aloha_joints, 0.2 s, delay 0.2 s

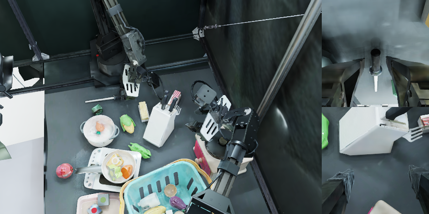R joints -41 33 -29 -131 -83 91, 219 39 201, -51 53 -67, 72 69 0, 47. L joints 28 -10 61 -20 52 -43, 14 309 24, -34 4 -94, -10 -100 -1, 33. Camera 13 -418 1034, 12 53 -84, 98 -22 0
[0.493, -0.173, 1.069, -0.346, 0.902, -0.751, 0.55, -0.709, 0.569, -0.511, -2.295, -1.446, 1.587, 0.79]

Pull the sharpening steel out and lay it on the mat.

[0.544, -0.352, 0.929, -0.279, 1.209, -0.821, 0.57, -0.709, 0.569, -0.511, -2.295, -1.446, 1.588, 0.78]
